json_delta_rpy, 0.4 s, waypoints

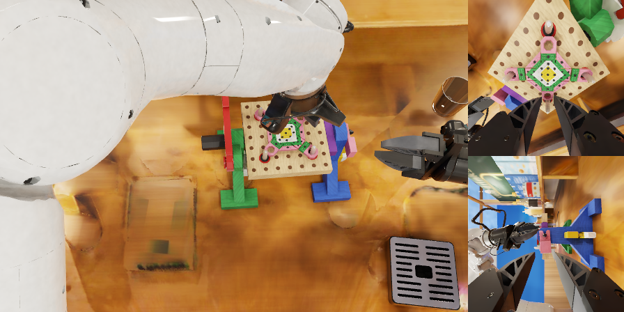R 389 -233 127, 24 97 0, 0 0 -100, 35. L 456 -88 161, 19 -18 -96, 67 74 -1, 31. Camera 94 39 784, 42 -1 -91, -4 -100 0

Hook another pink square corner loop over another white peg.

{"right": {"position": {"x": -0.2, "y": 0.0, "z": -0.2}, "grip": 0.40}, "left": {"position": {"x": -0.2, "y": 1.0, "z": -7.6}, "rotation": {"roll": 0.1, "pitch": 0.0, "yaw": 0.1}}}
